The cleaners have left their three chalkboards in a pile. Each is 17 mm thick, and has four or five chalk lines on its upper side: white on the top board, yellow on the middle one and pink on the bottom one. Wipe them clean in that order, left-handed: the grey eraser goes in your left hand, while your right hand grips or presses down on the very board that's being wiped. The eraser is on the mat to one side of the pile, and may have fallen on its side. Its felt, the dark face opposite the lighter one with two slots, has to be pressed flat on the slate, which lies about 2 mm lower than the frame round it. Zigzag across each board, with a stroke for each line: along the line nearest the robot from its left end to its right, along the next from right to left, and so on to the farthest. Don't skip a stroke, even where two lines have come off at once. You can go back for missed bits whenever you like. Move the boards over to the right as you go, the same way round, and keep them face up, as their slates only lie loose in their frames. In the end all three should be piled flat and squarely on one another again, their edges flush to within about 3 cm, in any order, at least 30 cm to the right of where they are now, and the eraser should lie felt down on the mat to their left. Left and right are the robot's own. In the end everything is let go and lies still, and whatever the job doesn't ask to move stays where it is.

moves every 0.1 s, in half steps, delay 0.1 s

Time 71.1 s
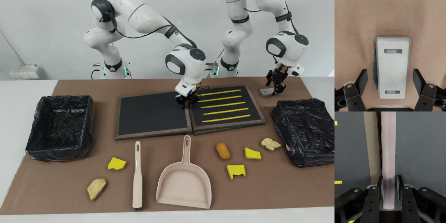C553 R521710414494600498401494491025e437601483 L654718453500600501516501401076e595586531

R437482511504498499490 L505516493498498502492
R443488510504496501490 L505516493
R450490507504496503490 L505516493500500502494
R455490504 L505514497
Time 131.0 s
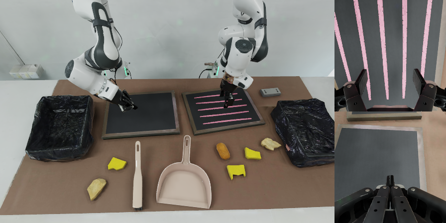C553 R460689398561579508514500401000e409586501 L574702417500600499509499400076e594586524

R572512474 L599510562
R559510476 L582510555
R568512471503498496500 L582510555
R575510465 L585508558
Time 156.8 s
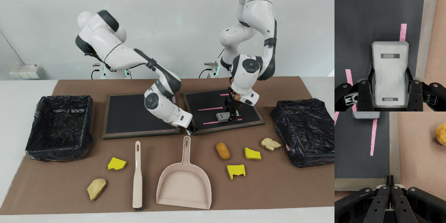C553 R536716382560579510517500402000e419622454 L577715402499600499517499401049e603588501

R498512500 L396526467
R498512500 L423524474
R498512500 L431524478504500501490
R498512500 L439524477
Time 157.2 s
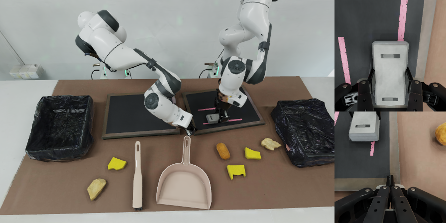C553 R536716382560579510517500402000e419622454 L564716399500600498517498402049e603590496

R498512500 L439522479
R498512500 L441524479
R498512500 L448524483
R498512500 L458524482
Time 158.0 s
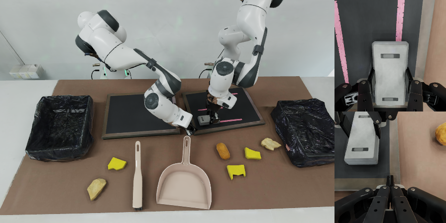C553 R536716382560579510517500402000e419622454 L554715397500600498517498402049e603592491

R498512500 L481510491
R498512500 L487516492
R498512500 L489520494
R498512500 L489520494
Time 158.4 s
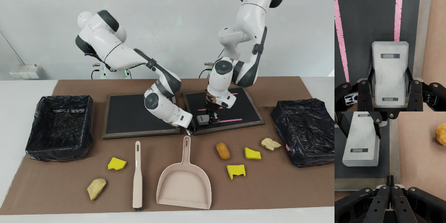C553 R536716382560579510517500402000e419622454 L553713397500600498517498402049e603593490

R498512500 L489520494
R498512500 L491520492
R498512500 L493516493
R498512500 L497512493
R498512500 L499504494
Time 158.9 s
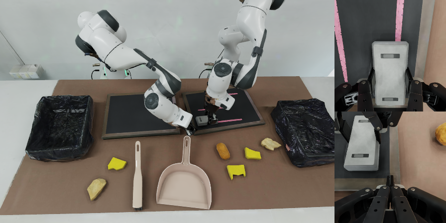C553 R536716382560579510517500402000e419622454 L551716396500600500518500402049e603593489

R498512500 L501498496
R498512500
R498512500
R498512500
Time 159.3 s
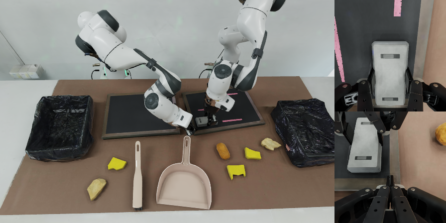C553 R536716382560579510517500402000e419622454 L551716396499600500518500402049e604594488

R498512500 L502498502
R498512500 L504498503
R498512500 L504498503
R498512500 L504498501
R498512500 L504498501
R498512500 L504498503
R498512500 L514496515
R498512500 L524494527
R498512500 L541490544
R498512500 L555486558
R498512500 L567482571
R498512500 L573480580
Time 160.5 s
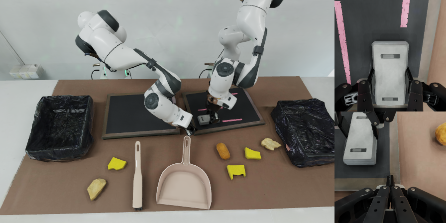C553 R536716382560579510517500402000e419622454 L555716399500600500518500402049e603592492

R498512500 L557484567
R498512500 L559484569
R498512500 L558486571
R498512500 L557488567
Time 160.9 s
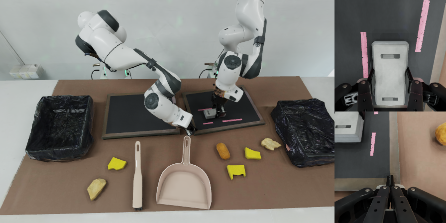C553 R536716382560579510517500402000e419622454 L564714408500600501518501402049e599588505

R498512500 L565488570497502504490
R498512500 L570486573
R498512500 L565486568
R498512500 L564484572
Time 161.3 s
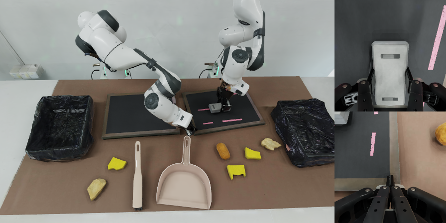C553 R536716382560579510517500402000e419622454 L574712418499600501518501402049e595586518

R498512500 L561484578
R498512500 L553484577
R498512500 L555484581
R498512500 L556482583
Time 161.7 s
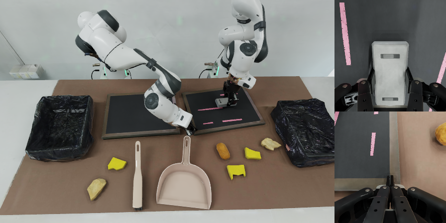C553 R536716382560579510517500402000e419622454 L582711426499600500519500402049e593586529

R498512500 L550484576499502504490
R498512500 L551484576
R498512500 L550486576497502506490
R498512500 L536488563497502506490
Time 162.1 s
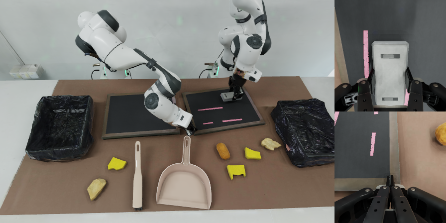C553 R536716382560579510517500402000e419622454 L591709435499600500519500402049e591588541

R498512500 L530494558497502506490
R498512500 L525496553499504504490
R498512500 L522500549499504506490
R498512500 L513510539499504506490
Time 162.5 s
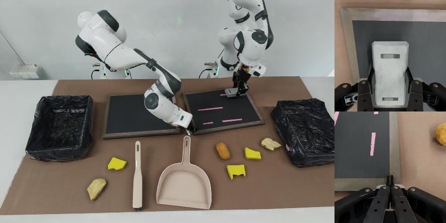C553 R536716382560579510517500402000e419622454 L598708443499600500519500402049e590590550

R498512500 L505516529499504506490
R498512500 L498520522
R498512500 L495518515
R498512500 L492518509497504504490
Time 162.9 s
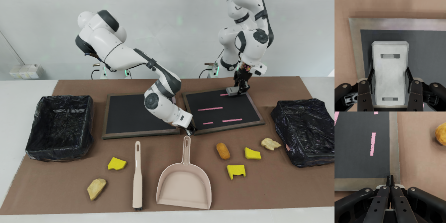C553 R536716382560579510517500402000e419622454 L600710446499600500519501402049e590591552

R498512500 L491520506497504504490
R498512500 L491520505497502506490
R498512500 L489520502497502506490
R498512500 L489522502
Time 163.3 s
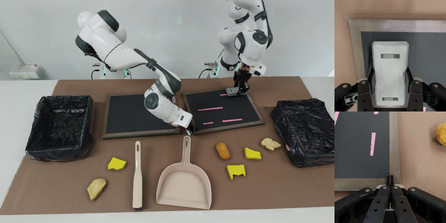C553 R536716382560579510517500402000e419622454 L601712446499600500519500402049e590591552

R498512500 L489518502499504504490
R498512500 L487516502499504504490
R498512500 L488512500501504504490
R498512500 L488512500501504504490
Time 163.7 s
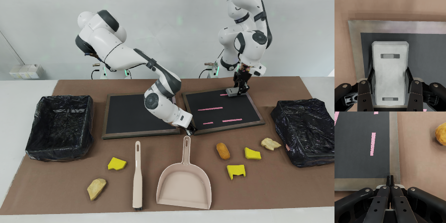C553 R536716382560579510517500402000e419622454 L601713447499600499520499402049e590591552

R498512500 L488512500501504504490
R498512500 L488512500501504504490
R498512500 L490512500
R498512500 L494508499
R498512500 L498506500
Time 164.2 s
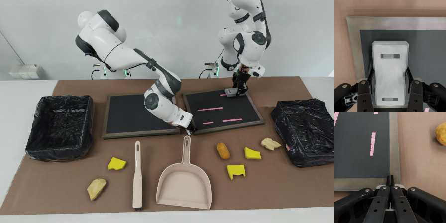C553 R536716382560579510517500402000e419622454 L599714447497600499518500402049e590591551

R498512500
R498512500
R498512500
R498512500 L502496498
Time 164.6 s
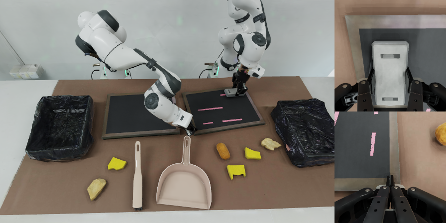C553 R536716382560579510517500402000e419622454 L599715447497600500518500402049e590591550

R498512500 L502496498
R498512500 L502496498
R498512500 L502496498
R498512500
R498512500
R498512500
R498512500 L492506497
R498512500 L486514498
R498512500 L472520497
R498512500 L462522497
R498512500 L442522496
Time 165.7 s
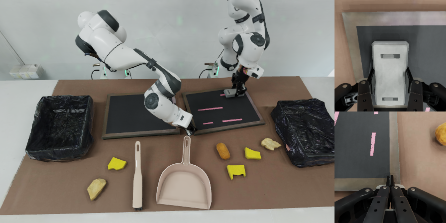C553 R536716382560579510517500402000e419622454 L598715446497600499517499401049e589591550

R498512500 L424518495
R498512500 L402516493
R498512500 L392514491
R498512500 L392514491
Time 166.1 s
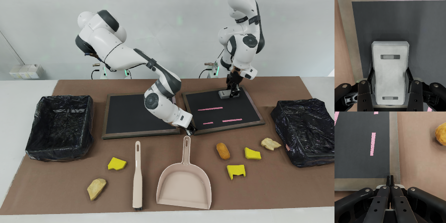C553 R536716382560579510517500402000e419622454 L589716445498600498516498401049e589590548

R498512500 L390514491503496505490
R498512500 L390514491503496505490
R498512500 L392514491503496505490
R498512500 L390514491504496503490
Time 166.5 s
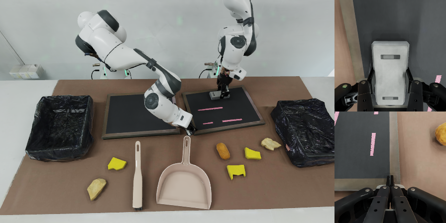C553 R536716382560579510517500402000e419622454 L574717443498600497516498401049e589589545

R498512500 L390514491504496501490
R498512500 L392514491506496499490
R498512500 L395514487507496497490
R498512500 L399514484505496495490e494490420
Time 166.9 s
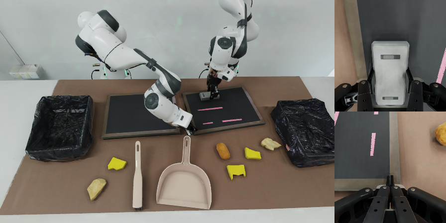C553 R536716382560579510517500402000e419622454 L559717441498600497517498401049e588588540

R498512500 L404514481505496497490e497492414
R498512500 L428504459505498495490
R498512500 L450494438505498495490
R498512500 L494498430507496495490
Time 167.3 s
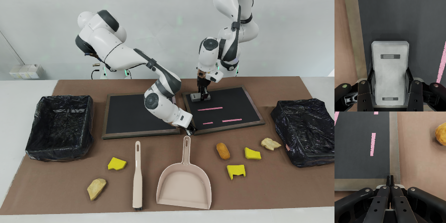C553 R536716382560579510517500402000e419622454 L546716437502600497516497401049e587587530

R498512500 L528506432509496497490
R498512500 L558512461509496497490
R498512500 L575514489507496497490
R498512500 L588508507
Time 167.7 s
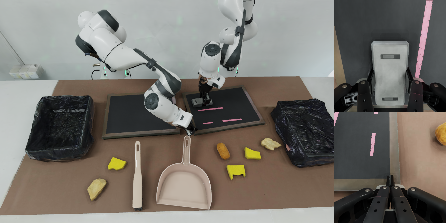C553 R536716382560579510517500402000e419622454 L550716429502600499518499402049e589587522

R498512500 L599504516
R498512500 L610502524
R498512500 L588502528501500494490
R498512500 L591500534499500494490
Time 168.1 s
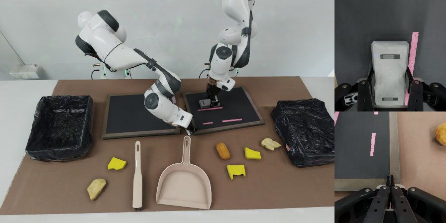C553 R536716382560579510517500402000e419622454 L561717427501600500518500402049e590587522

R498512500 L593500537499500494490
R498512500 L605498537499498494490
R498512500 L584498533499498494490
R498512500 L585498533
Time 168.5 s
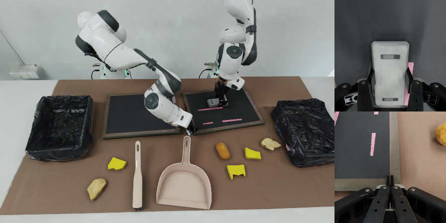C553 R536716382560579510517500402000e419622454 L575717429501600500518500402049e589587527

R498512500 L585496533500500498490
R498512500 L598496534500500500490
R498512500 L578496530
R498512500 L578496530
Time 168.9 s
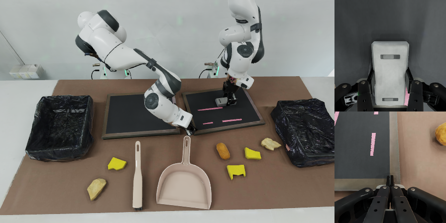C553 R536716382560579510517500402000e419622454 L585717430501600500517500402049e590587530

R498512500 L580496528498500500490
R498512500 L594496531498500502490
R498512500 L576496528
R498512500 L567496498
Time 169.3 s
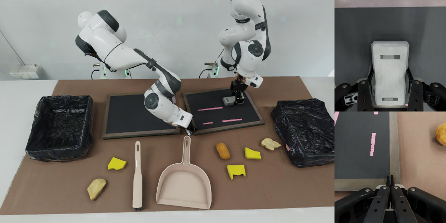C553 R536716382560579510517500402000e419622454 L598717433499600500517501401049e591587531

R498512500 L556494469498498502490
R498512500 L542494467
R498512500 L521502449499500504490
R498512500 L499514435
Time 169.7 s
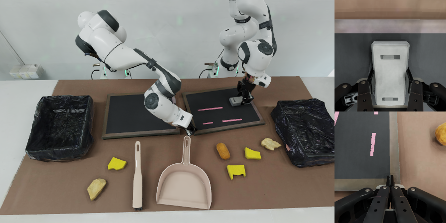C553 R536716382560579510517500402000e419622454 L604715430498600498519498402049e591586530

R498512500 L465520443
R498512500 L438524459
R498512500 L417522473
R498512500 L407516484
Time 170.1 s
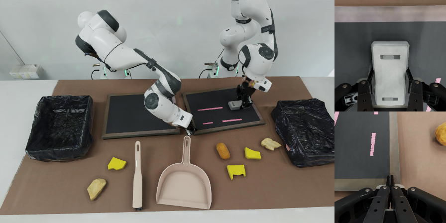C553 R536716382560579510517500402000e419622454 L597717422496600498517499401049e594586523

R498512500 L402510489
R498512500 L422510494
R498512500 L424510493
R498512500 L423512488
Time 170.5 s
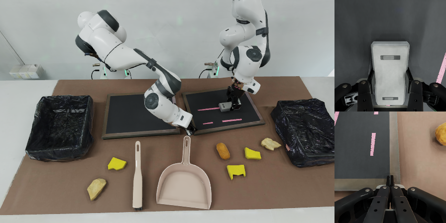C553 R536716382560579510517500402000e419622454 L584717421496600498517499401049e593586521

R498512500 L411512484
R498512500 L425512487
R498512500 L421512486
R498512500 L417512485
